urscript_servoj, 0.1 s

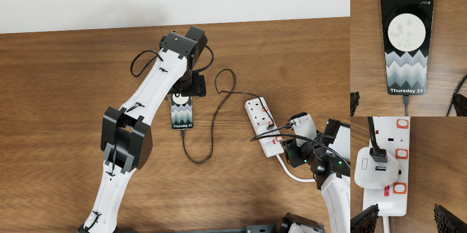R joints -21 61 31 -28 -16 -35, 255 -296 98, 58 8 -81, 27 -96 10, 48. L joints -30 141 135 -84 0 -31, 412 11 102, 1 0 -100, 1 -100 0, 85. Camera 10 26 902, 39 1 -92, -4 -100 -3
servoj([-0.3711, 1.0560, 0.5324, -0.4938, -0.2764, -0.6035]) # right
rq_move(112) # right
servoj([-0.5300, 2.4534, 2.3572, -1.4668, -0.0048, -0.5341]) # left
rq_move(2) # left

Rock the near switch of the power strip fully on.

halt
